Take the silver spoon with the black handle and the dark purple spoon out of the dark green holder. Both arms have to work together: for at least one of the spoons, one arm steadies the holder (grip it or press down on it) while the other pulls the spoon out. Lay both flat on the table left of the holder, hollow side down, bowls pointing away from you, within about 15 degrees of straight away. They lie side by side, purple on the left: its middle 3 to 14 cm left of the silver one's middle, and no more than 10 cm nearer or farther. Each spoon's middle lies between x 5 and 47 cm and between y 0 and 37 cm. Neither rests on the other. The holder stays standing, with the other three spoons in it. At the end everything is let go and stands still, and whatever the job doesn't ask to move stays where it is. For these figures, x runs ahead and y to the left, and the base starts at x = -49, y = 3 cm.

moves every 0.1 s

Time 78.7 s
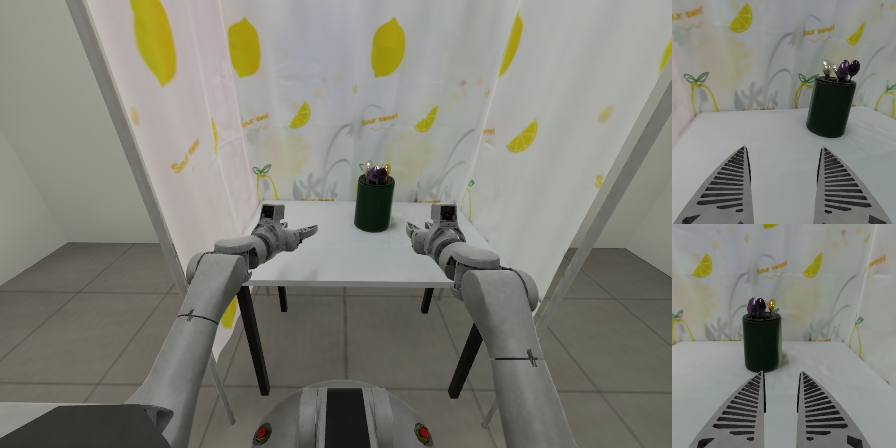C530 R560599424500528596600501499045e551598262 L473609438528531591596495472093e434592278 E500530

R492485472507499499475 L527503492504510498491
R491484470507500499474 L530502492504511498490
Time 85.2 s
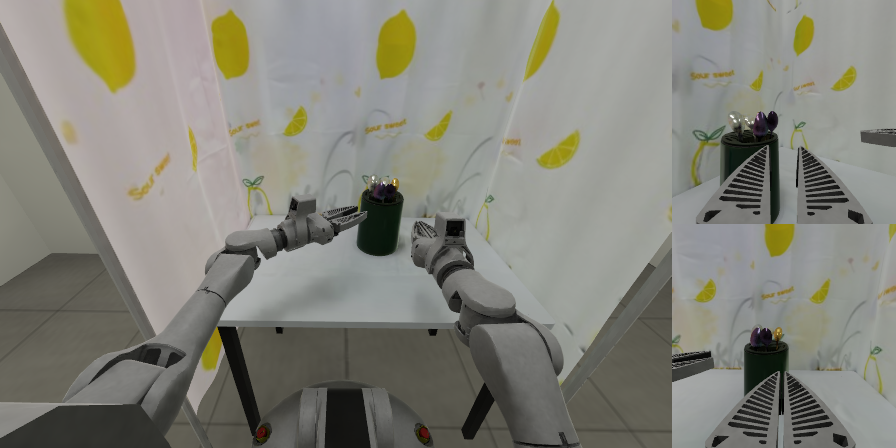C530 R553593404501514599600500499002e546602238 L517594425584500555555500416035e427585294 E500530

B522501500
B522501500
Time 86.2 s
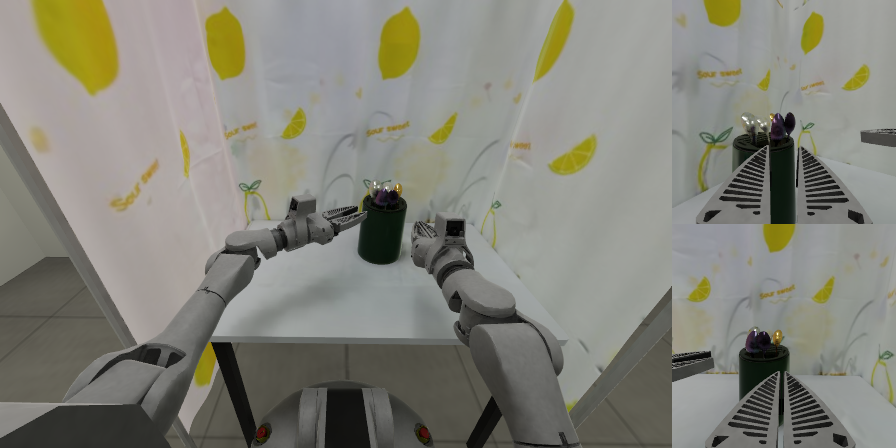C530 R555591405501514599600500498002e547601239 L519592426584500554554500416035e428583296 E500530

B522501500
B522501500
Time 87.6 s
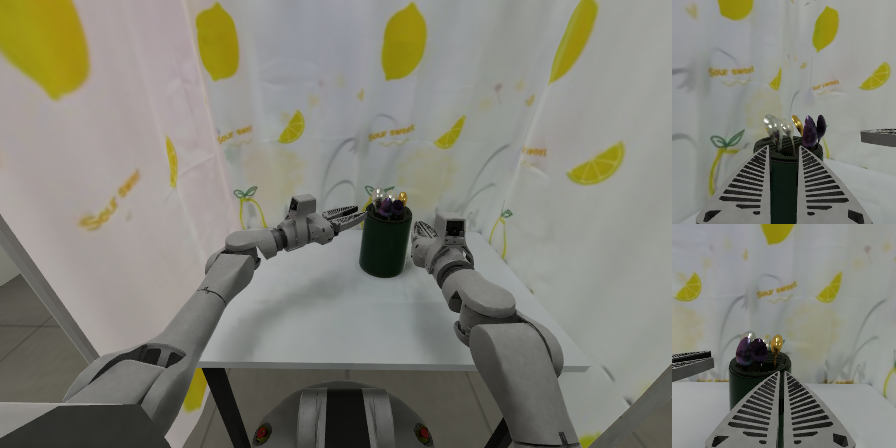C530 R556591411499514599600500501002e552601244 L521592431583500556556500417035e432584299 E500530

B512501500
B507501500
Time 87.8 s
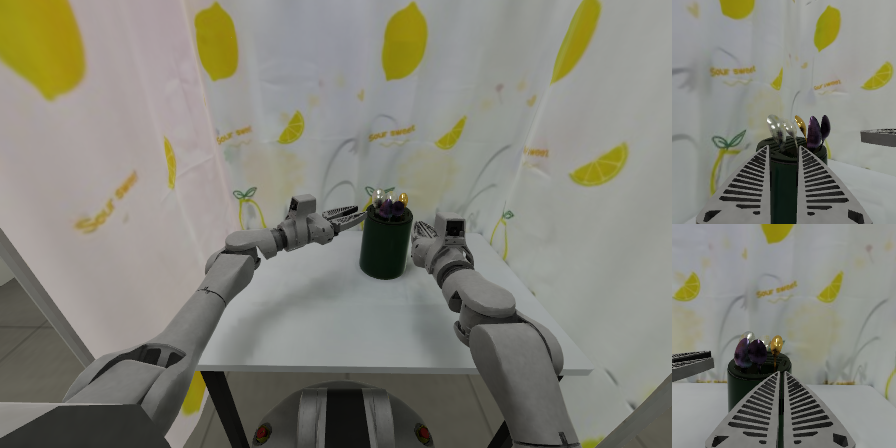C529 R554587408499514599600500501002e550596241 L518588428583500556556500417035e430579296 E500530

hold
hold
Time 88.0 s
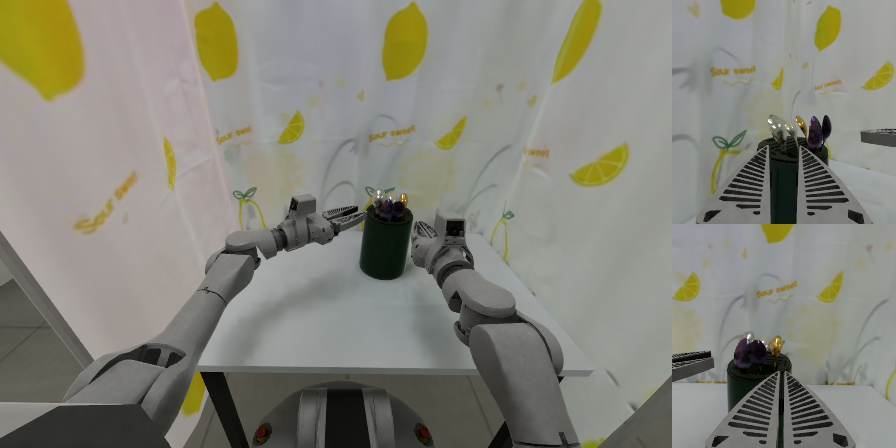C529 R554587408499514599600500501002e550596241 L518588428583500556556500417035e430579296 E500530

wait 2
R500500506 L503501503
R500501511 L506501506
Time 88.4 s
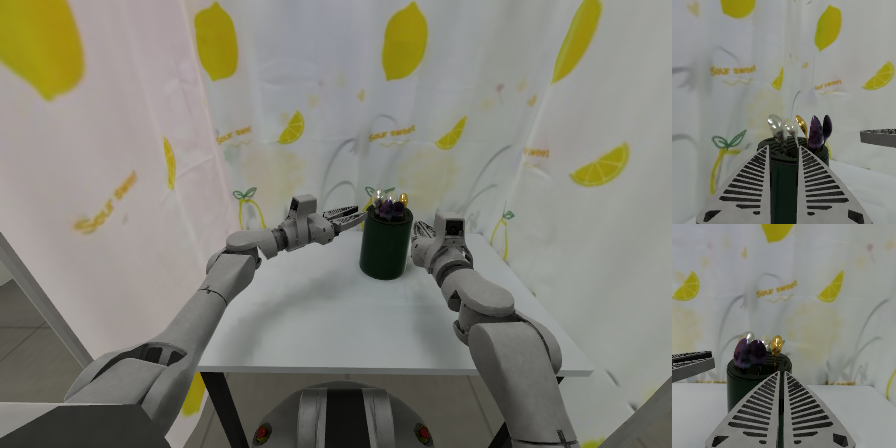C529 R554587409499514599600500501002e550597242 L519588428583500556556499417035e430579297 E500530

R500501518 L510501509
R501501523 L512501512
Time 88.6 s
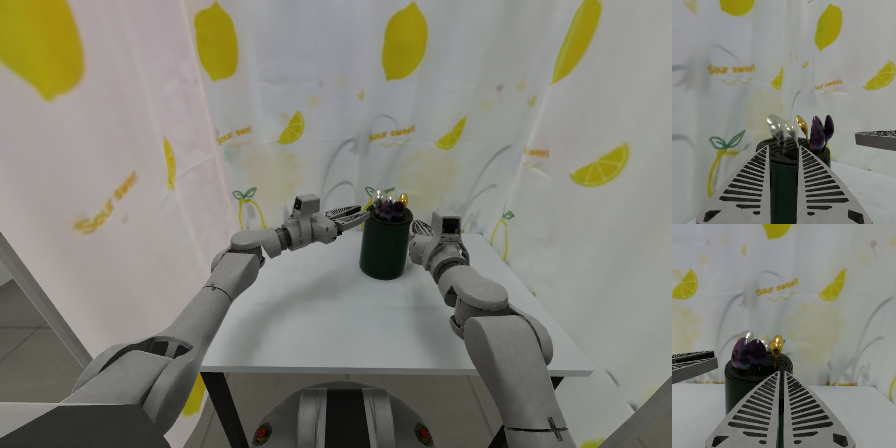C529 R554588413499514599600500501002e550597246 L521588430583500556556499417035e432577299 E500530

R501500525 L512501513
R500499525 L512500513501499501500
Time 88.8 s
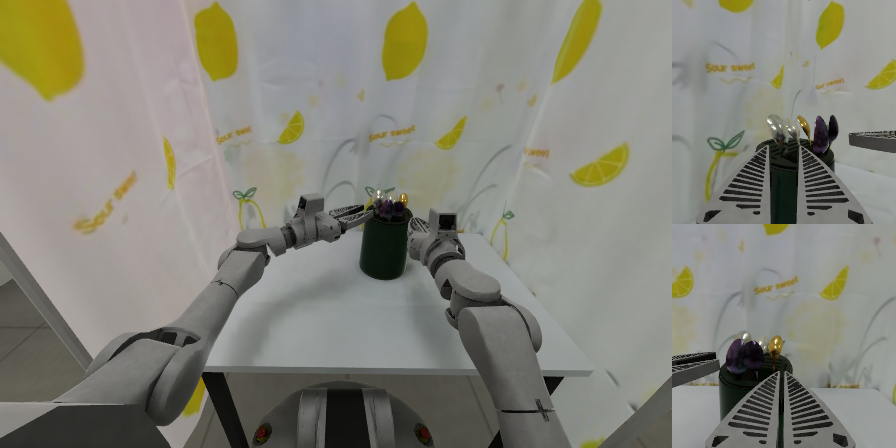C529 R554589417499514599600500501002e549597250 L524589433583500556556499417035e434576302 E500530

R500499524 L512500511
R500499524 L512499510
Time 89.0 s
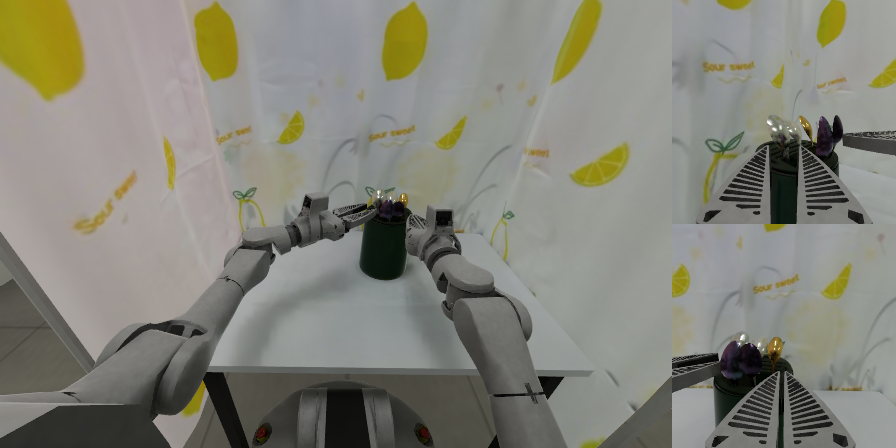C529 R554589422499514599600500501002e549596255 L526589434583500556556500417035e436574304 E500530

R500500522 L512500510
R500500519 L511500509
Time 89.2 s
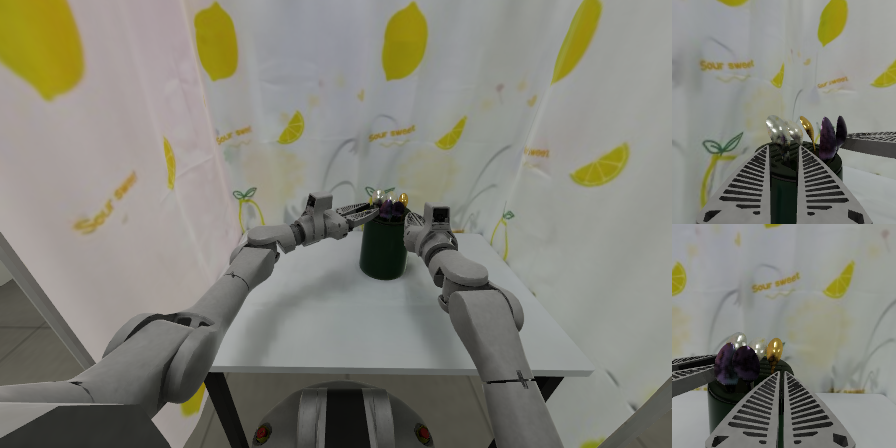C529 R554589426499514599600500501002e549596258 L528589436583500556556500417035e437572306 E500530

R500499512 L507499506
R500499509 L506499506
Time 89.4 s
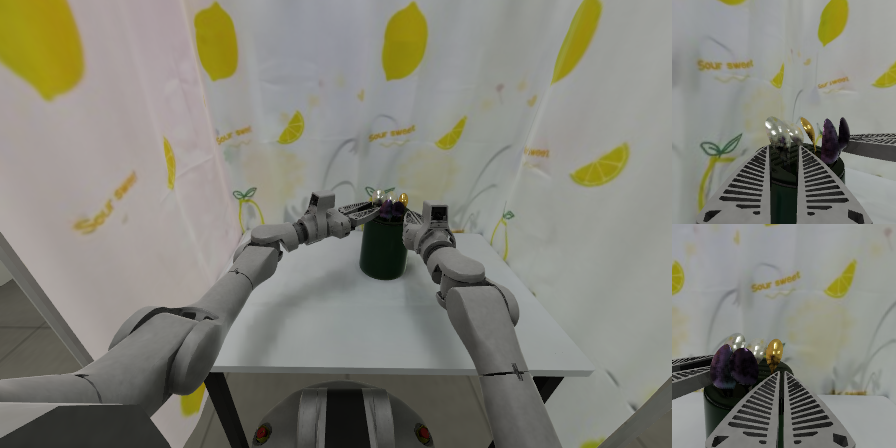C529 R554590427499514599600500501002e549596260 L530588437583499556556500417035e438571307 E500530

R500501508 L507501506
R500502507 L507501506
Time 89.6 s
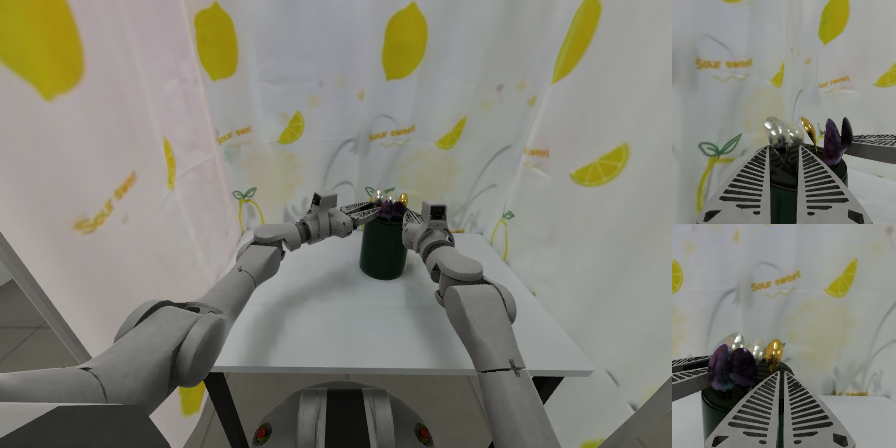C529 R553590429499514599600500501002e549596261 L531589438583500557557500417035e439569309 E500530

R500502505 L506500505
R500503503 L506500505
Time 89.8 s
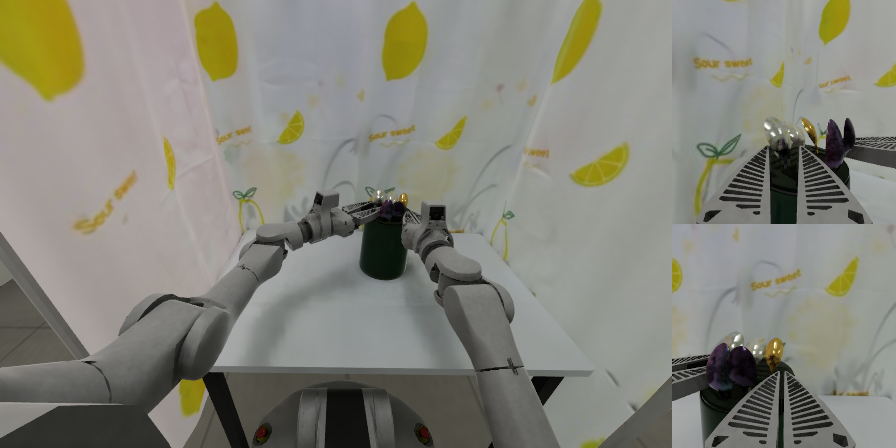C529 R553591430499514599600500501002e549596261 L532589439582500557557500418035e440568311 E500530

R501503502 L506501505
R501503502 L504501504
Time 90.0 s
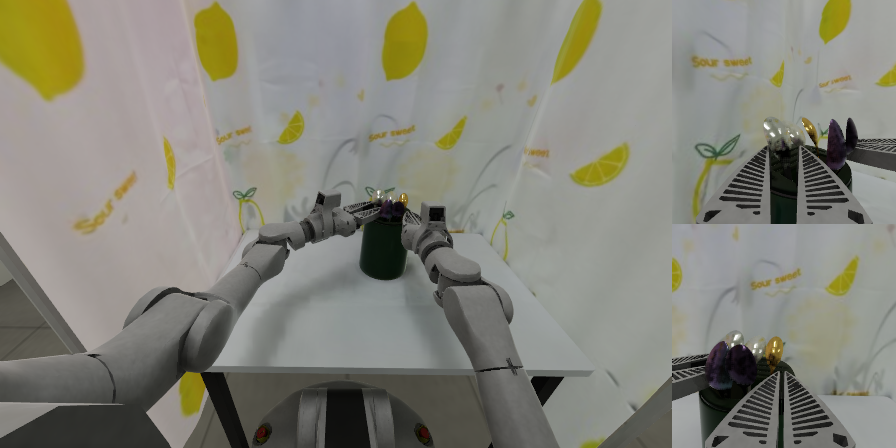C529 R553591430499513599600500501002e549596261 L534589440582499557557500418035e441566312 E500530

R500504502 L503501503
R500505501 L503502503
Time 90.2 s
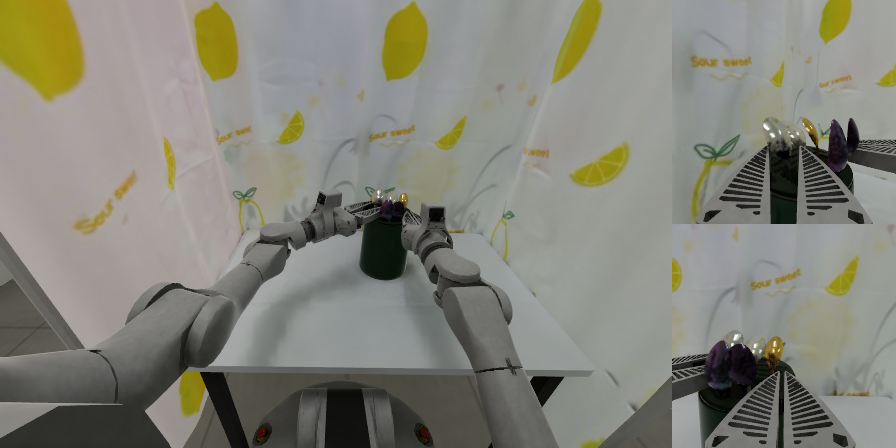C529 R553591430499513599600500501002e549596262 L534589440582499557557500418035e442565313 E500530

R500505501 L502502502
R501504501
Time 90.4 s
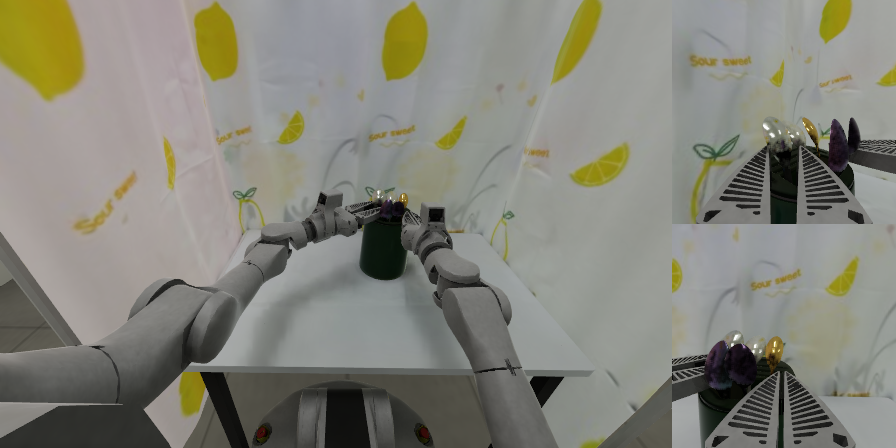C529 R553591430499513599600500501002e549596262 L534589440582499557557500418035e442565314 E500530

R501504500 Le501496503
R501504500 Le501496503
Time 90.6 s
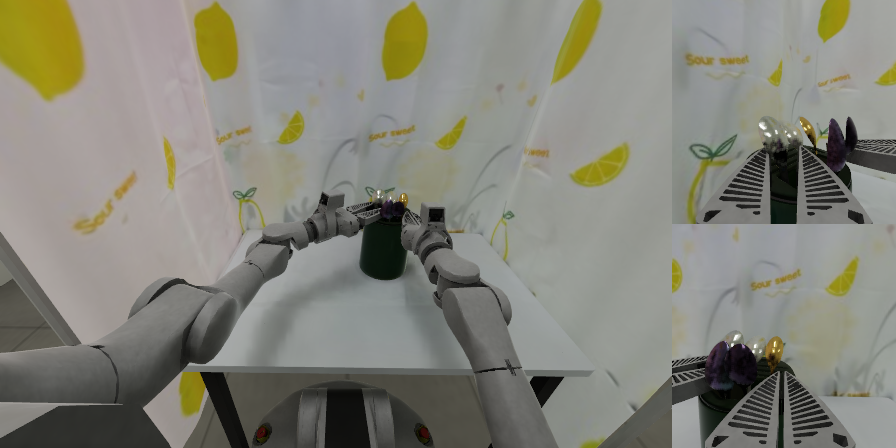C529 R553591430499513599600500501002e549596262 L535589440583500556556500417035e442564314 E500530

R501504500 L496500503
R501504500 L498500502
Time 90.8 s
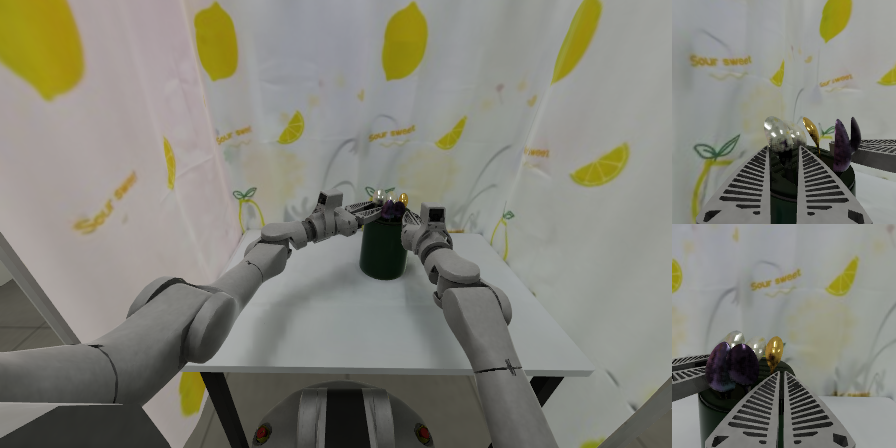C529 R553591430499513599600500501002e549596262 L534589441582500557557500418035e442564314 E500530

R500504500
R500504500
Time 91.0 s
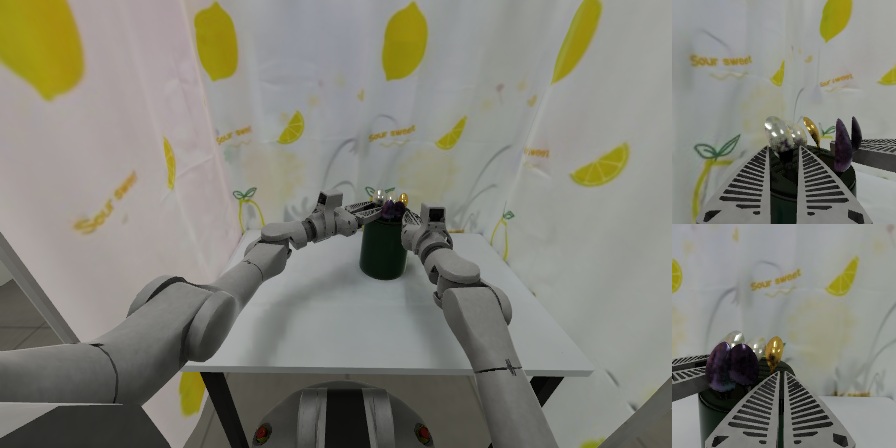C529 R553591430499513599600500501002e549596262 L534589441582500557557501418035e442564314 E500530

R501504500
R501504500
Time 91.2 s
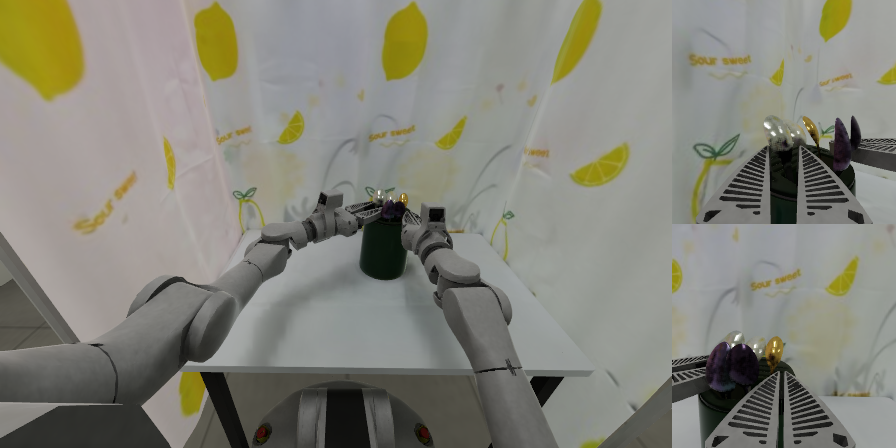C529 R553591430499513599600500501002e549596262 L535589441582500557557501418035e442564314 E500530

R500504500
R500504500
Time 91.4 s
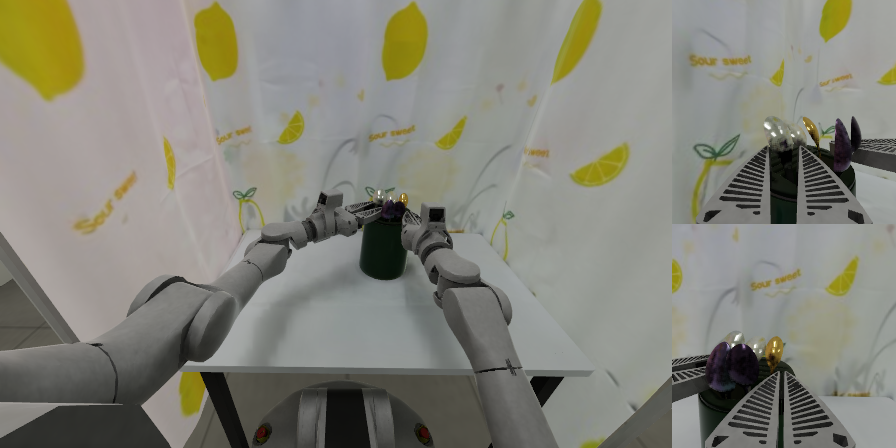C529 R553591430499513599600500501002e549596262 L534589441582500557557501418035e442564314 E500530

R500504500
R500504500
R500503500 L501500499500500500473
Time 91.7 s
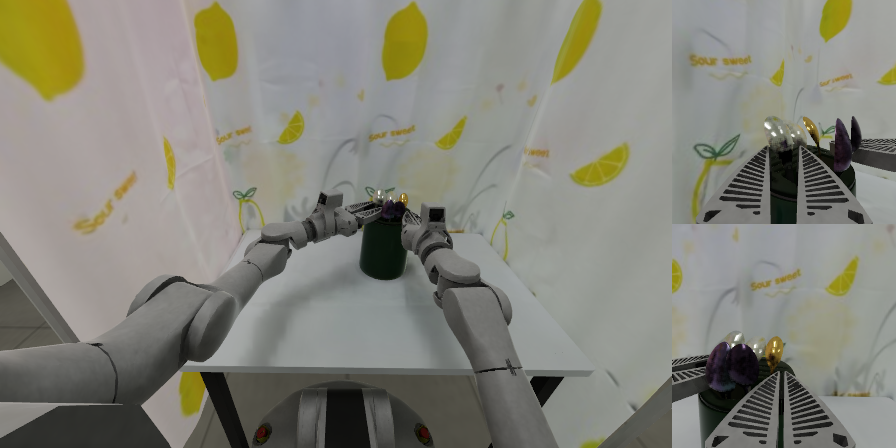C529 R553591430499513599600500501002e549596262 L534589441582500557557501418027e442564314 E500530

R500504500 L502500498500500500473
R500504500 L502500497500500500487
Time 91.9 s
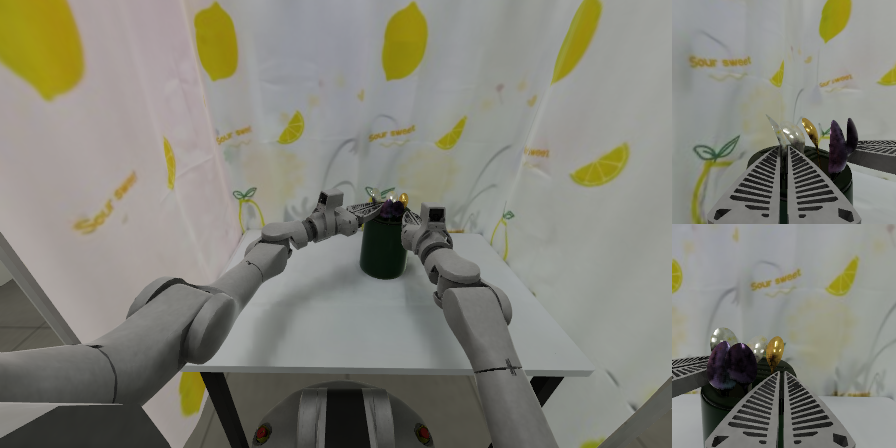C529 R553591430499513599600500501002e549596262 L535589441582499557557501418006e442564314 E500530

R501504500 L502502496
R501504500 L502502497
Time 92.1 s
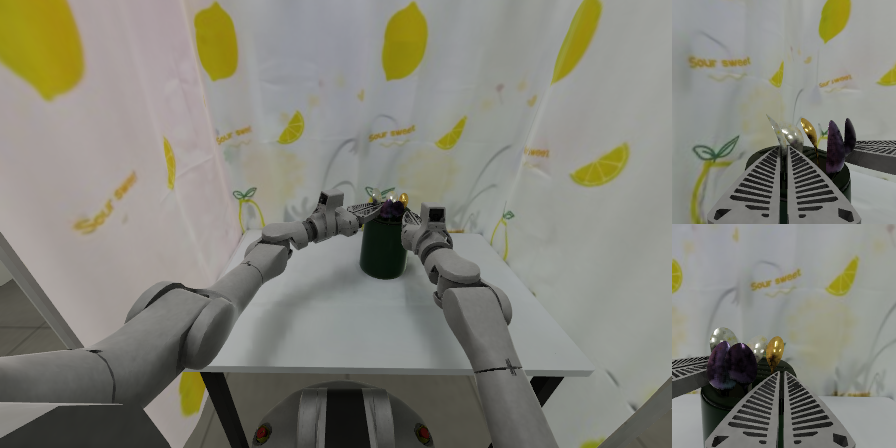C529 R553591430499513599600500501002e549596262 L535589440582499557557501418006e442565313 E500530

R501504500 L501502498
R500504500 L501502499500501500506
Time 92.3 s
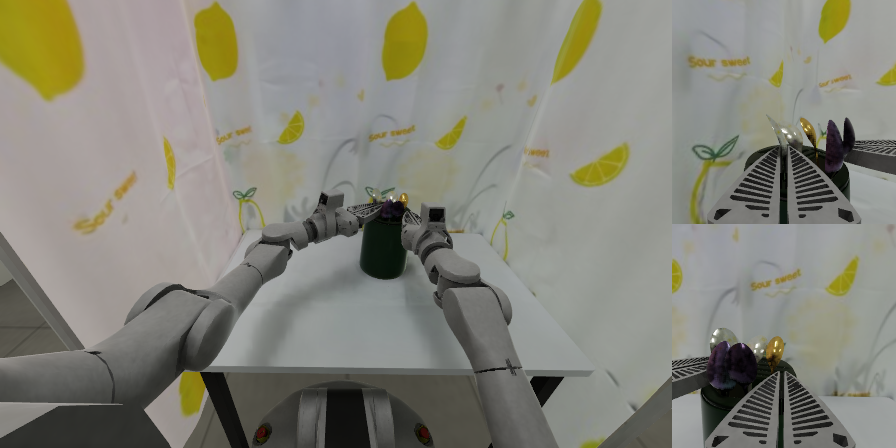C529 R553591430499513599600500501002e549596262 L535589440582499557557501418006e442566313 E500530

R500504500
R501503500 L501501499
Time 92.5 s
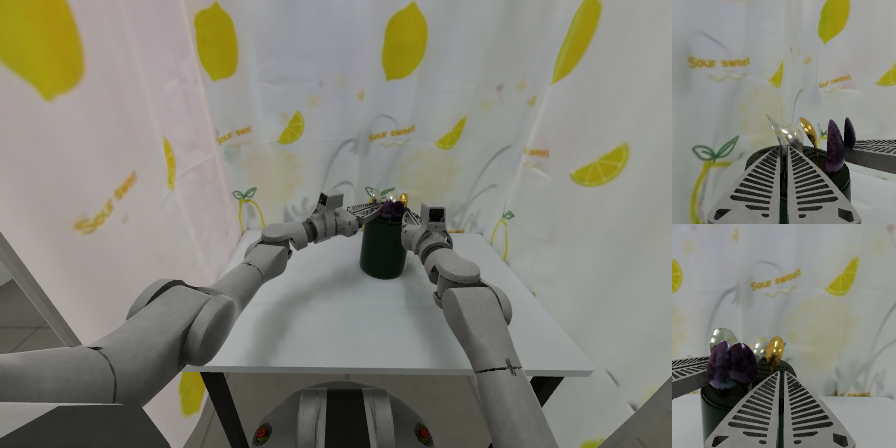C529 R553591430499513599600500501002e549596262 L535589440583499556556501417006e442565313 E500530

R501504500 L501502499
R501504500
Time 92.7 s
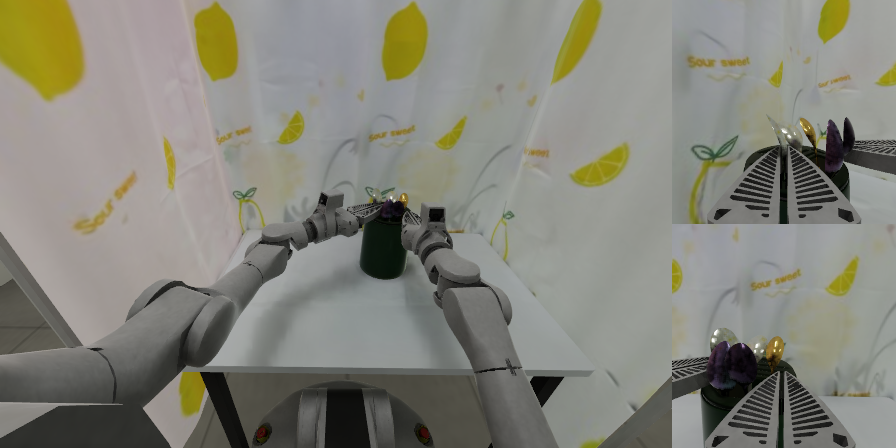C529 R553591430499513599600500501002e549596262 L535589440583499556556501417006e442565313 E500530

R500503500
R500504500
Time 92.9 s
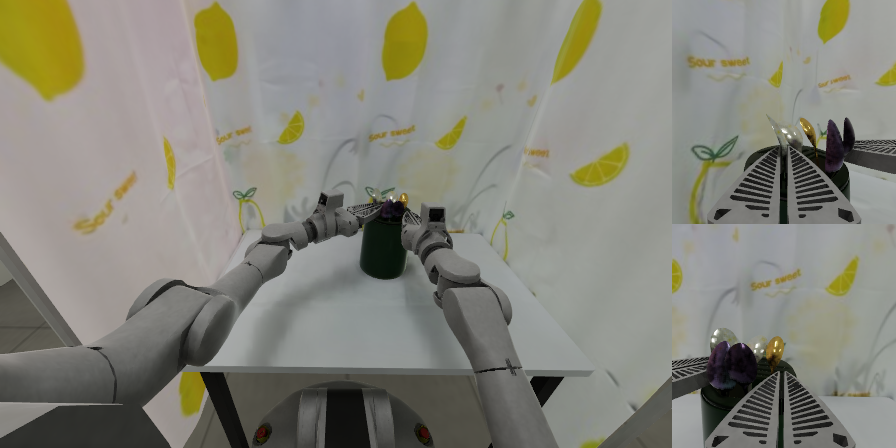C529 R553591430499513599600500501002e549596262 L535589440583499556556501417006e442564314 E500530

R501504500
R501504500
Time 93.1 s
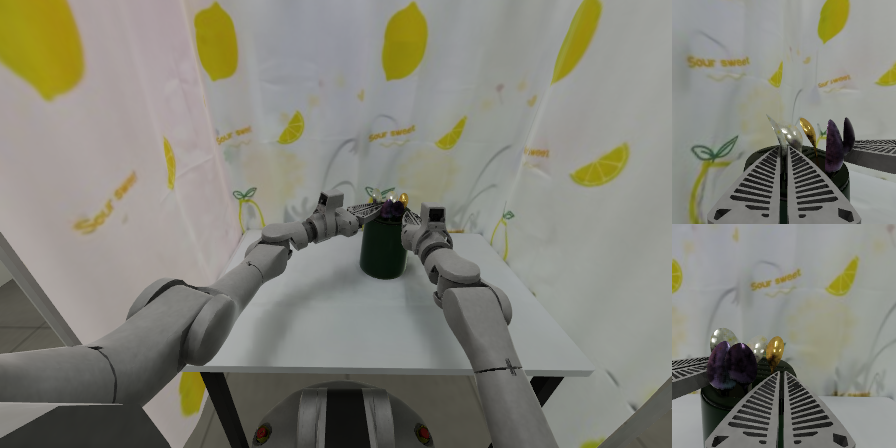C529 R553591430499513599600500501002e549596262 L535589440583499556556501417006e442564314 E500530

R501504500
R500503500
R500503500 L501496500
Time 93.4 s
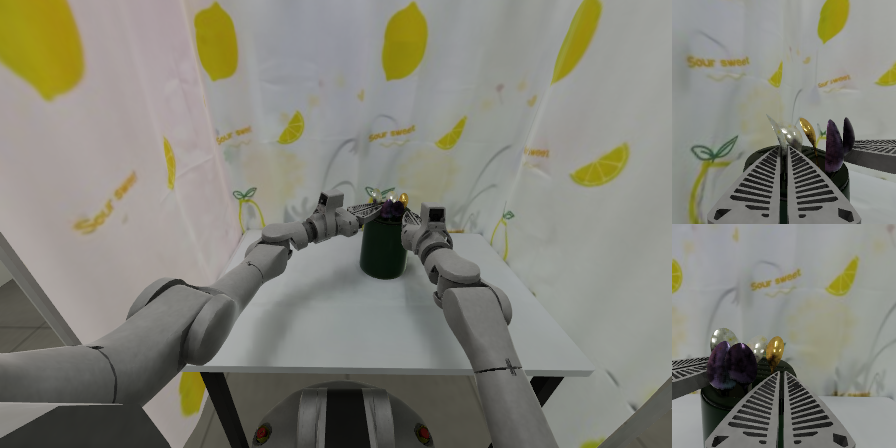C529 R553591430499513599600500501002e549596262 L535589440583499556556501417006e442565313 E500530

R501504500 L501490500
R501504500 L501478501
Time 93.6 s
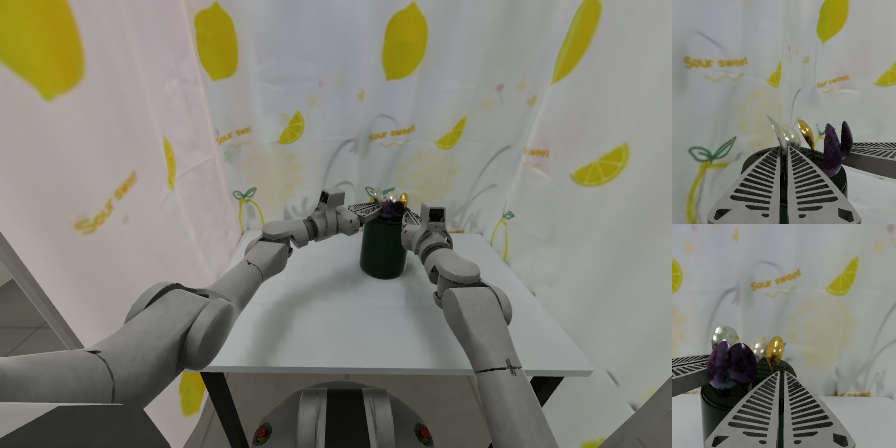C529 R553591430499513599600500501002e549596262 L536587439583500556556501417006e441566312 E500530

R500504500 L501469502
R500504500 L502461503
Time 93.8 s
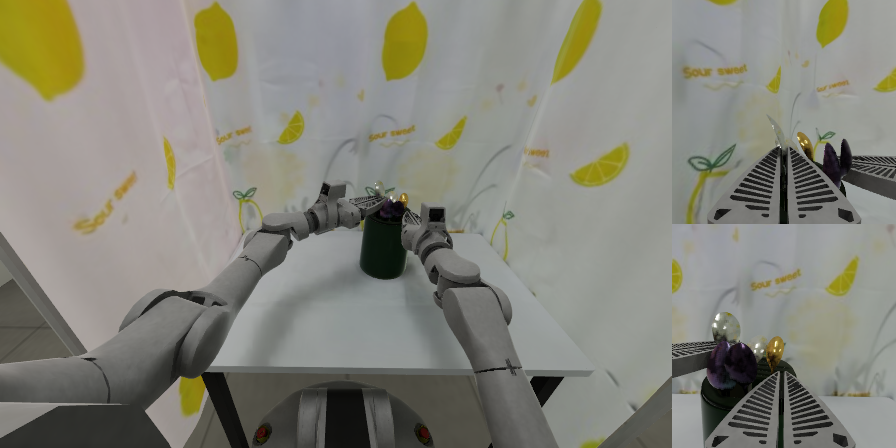C529 R553591430499513599600500501002e549596262 L537583440583500556556501417005e440567311 E500530

R501503500 L503457503
R501503500 L503453503
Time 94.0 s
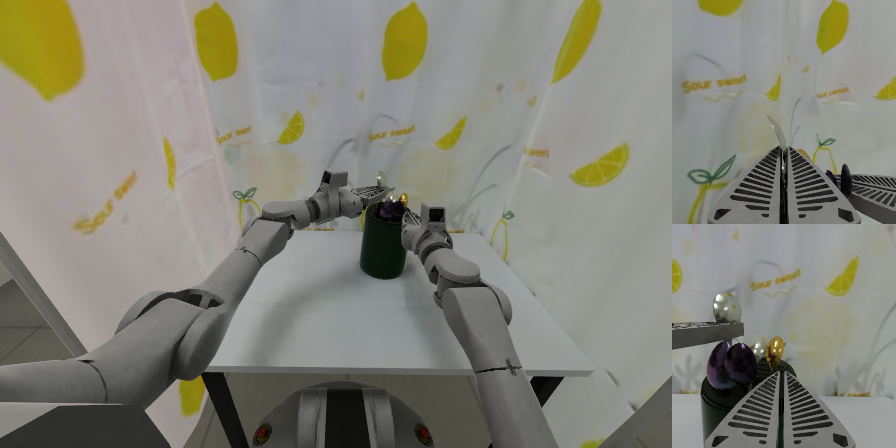C529 R553591430499513599600500501002e549596262 L538573440583501556556501417005e439567311 E500530

R500504500 L503452502
R500504500 L503451502
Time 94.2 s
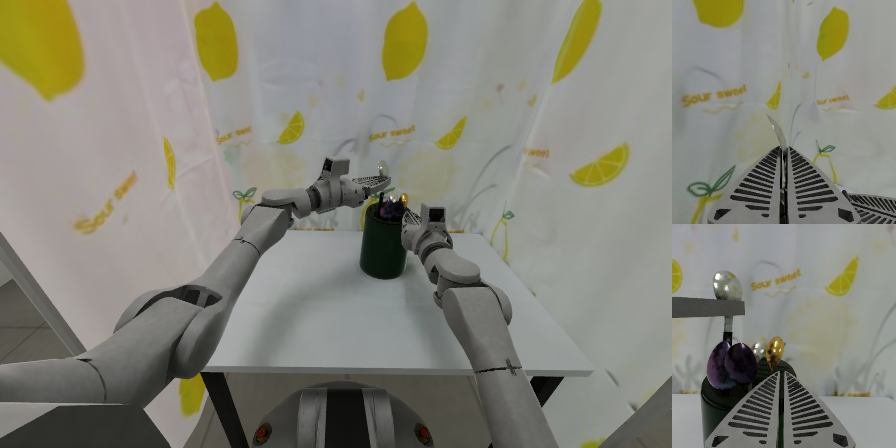C529 R553591430499513599600500501002e549596262 L538567440583501556556501417005e439567311 E500530

R501504500 L503449503
R501504500 L503456503
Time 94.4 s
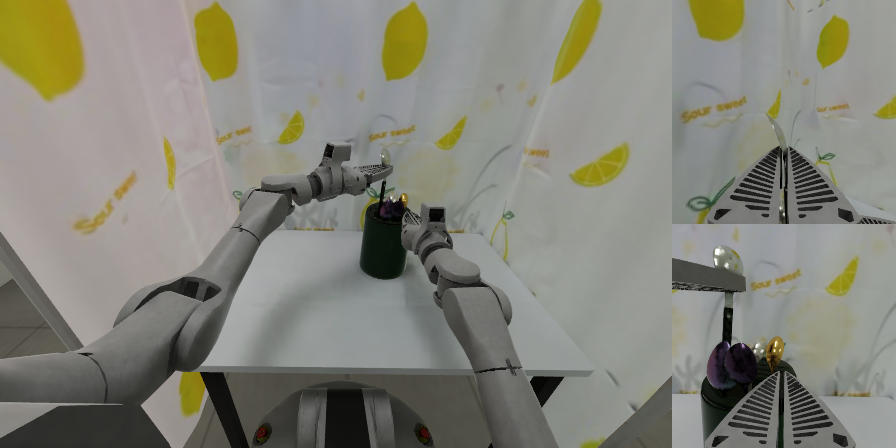C529 R553591430499513599600500501002e549596262 L539559441583501556556501417005e438566312 E500530

R500504500 L502462502
R500503500 L501476501
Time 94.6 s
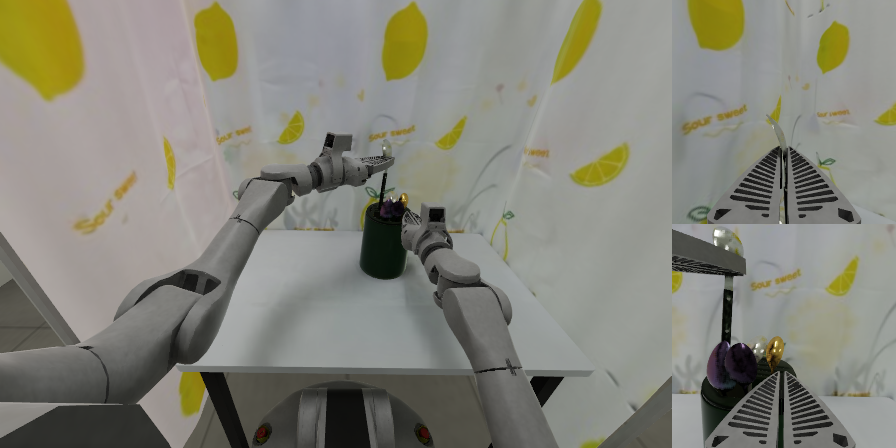C529 R553591430499513599600500501002e549596262 L539552441583501556556501417005e438564313 E500530

R501504500 L501486500
R501504500 L501492500
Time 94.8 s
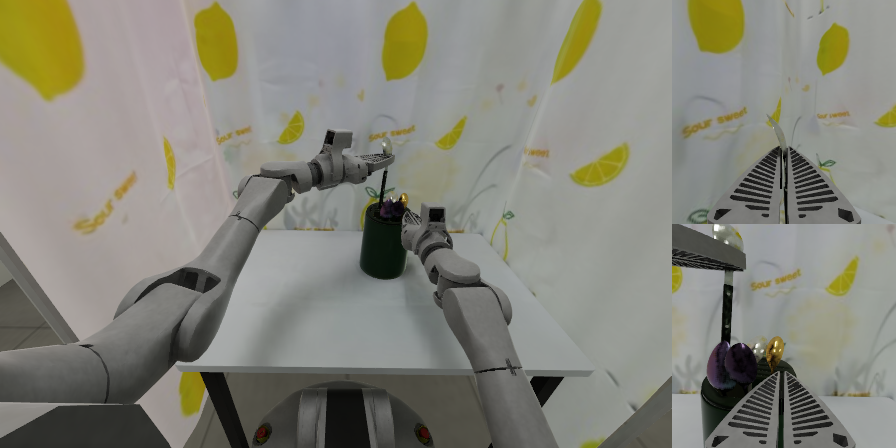C529 R553591430499513599600500501002e549596262 L539551441583501556556501417005e438564313 E500530

R500503500 L501492499
R500504500 L500492499
R501504500 L500493500
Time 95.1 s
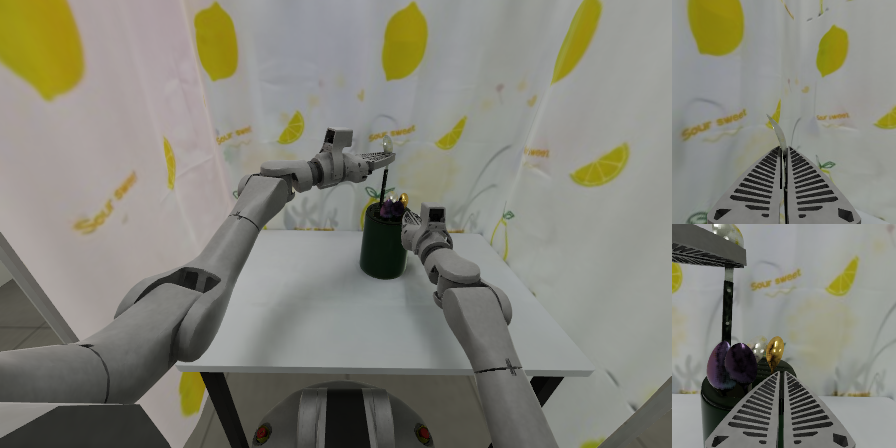C529 R553591430499513599600500501002e549596262 L540550441583500556556501417005e438564313 E500530

R501503500 L500496500
R500504500 L500497500
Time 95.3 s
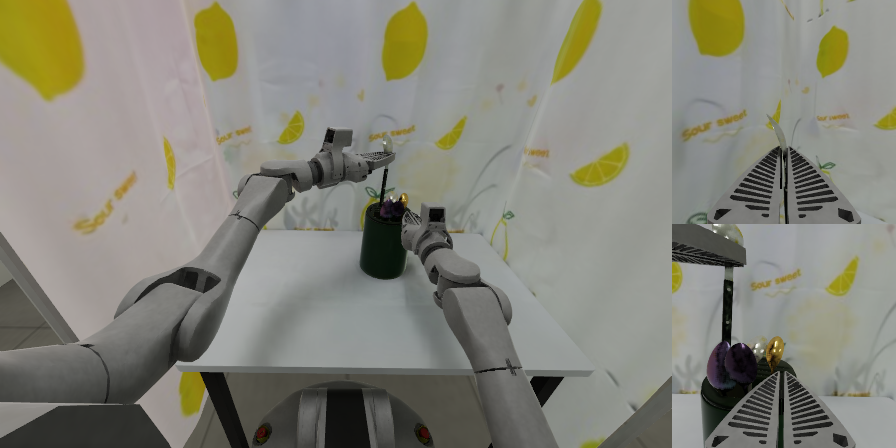C529 R553591430499513599600500501002e549596262 L539550441583500556556501417005e438564314 E500530

R500504500
R501504500
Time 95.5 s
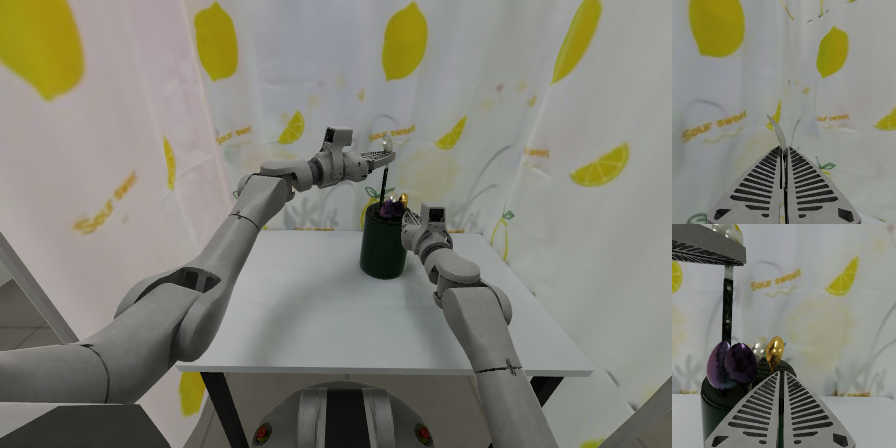C529 R553591430499513599600500501002e549596262 L539549441583500556556501417005e438564313 E500530

R501504500
R500503500
R500503500
R501504500
R501501499 L488502494499498500500
R500498499 L476503489497497501500
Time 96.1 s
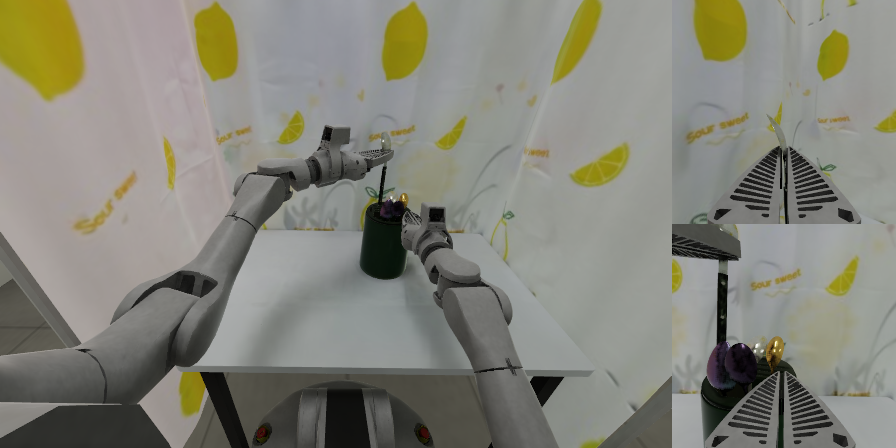C529 R553591430499513599600500501002e549596262 L537548440582500557557500418005e437566312 E500530

R500495497500499500500 L468509485496497501500
R500493496 L466510484496497501500
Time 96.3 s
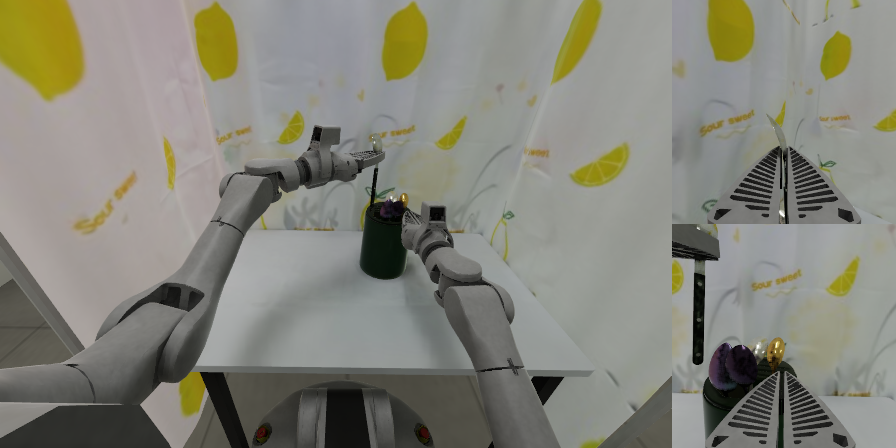C529 R553591430499513599600500501002e549596262 L532548438581501559559499419005e434568309 E500530

R501493495 L467511483496497501500
R500495492503500500500 L468514483496496501500
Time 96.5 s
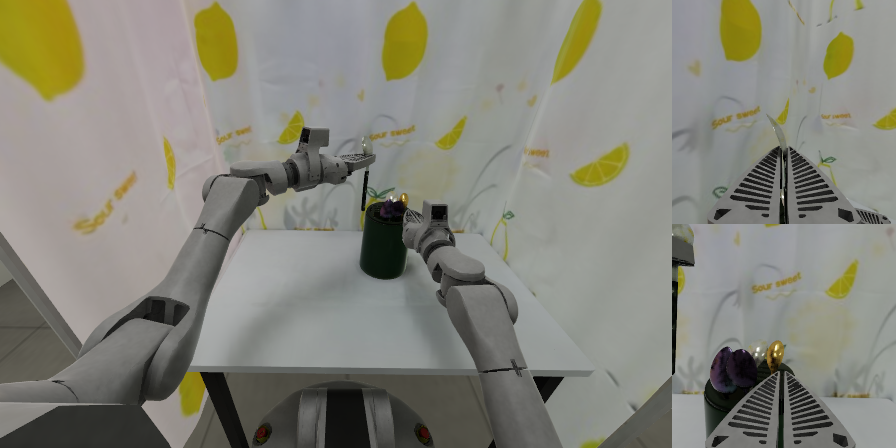C529 R553589429498512599600500502002e550596260 L523550434579503561561497421005e430572304 E500530

R500495489504500500500 L469517483496495501500
R500496489504500500500 L474518484496496501500
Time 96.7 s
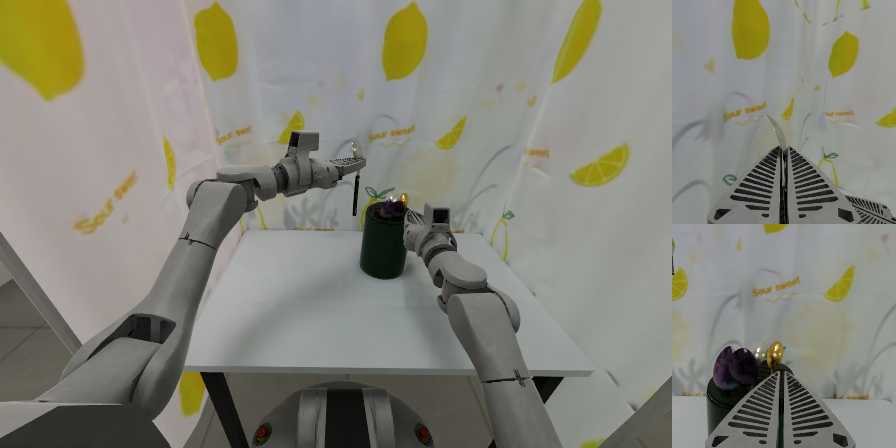C529 R554589427498510600600500501002e550596258 L517552431577504564564495423005e427575299 E500530

R499496487505500500500 L480525484495496501500
R499496485505500500500 L483532485494495501500
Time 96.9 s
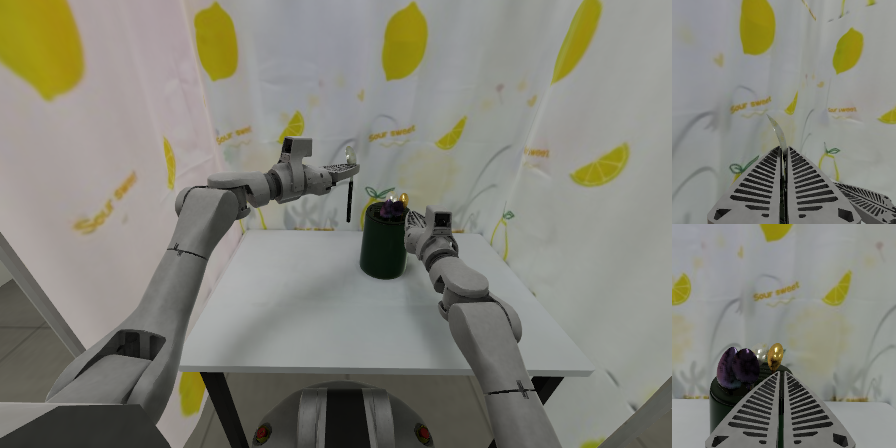C529 R554588424499506600600500501002e550597254 L513556428575507566566493426005e426578295 E500530

R499497485505500499500 L486534485494495501500
R499497487506500499500 L488535485494495501500
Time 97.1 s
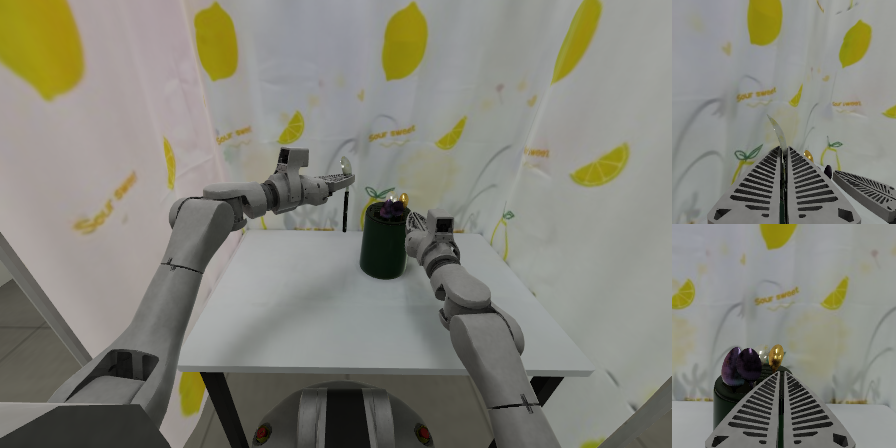C529 R554587422498504600600500501002e550597252 L511561426573509568569491428005e425581291 E500530

R498498487506500500500 L488536485494494501500
R498499487506500500500 L488538485494494501500
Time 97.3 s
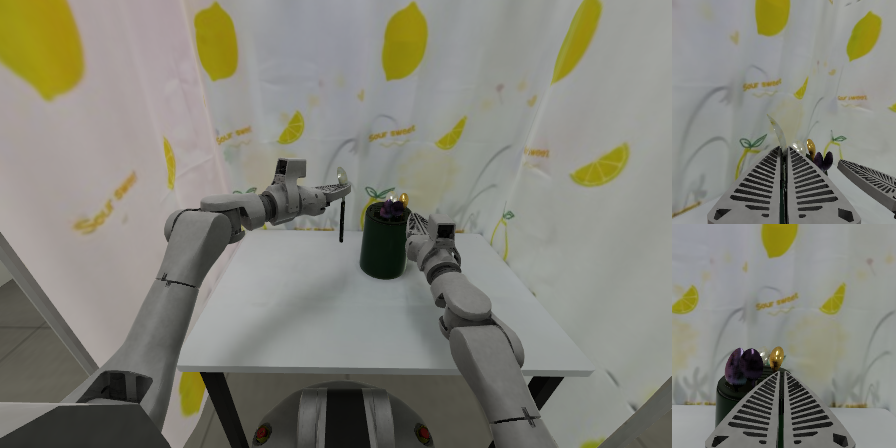C529 R553586419499498600600500501002e551597248 L508568422569513571572488432005e426585285 E500530

R497498489507500500516 L489538486493494501500
R495499490508501499516 L489539487493494501500
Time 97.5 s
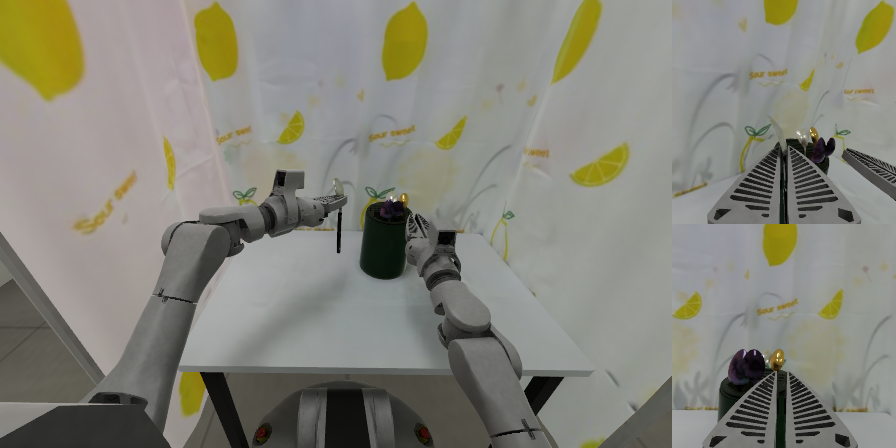C529 R553586417499493600600500501012e551597246 L505575420566516573575485436005e426587280 E500530

R494499491508501499509 L490537487493495501500
R493499493508500500520 L492539490491497501500
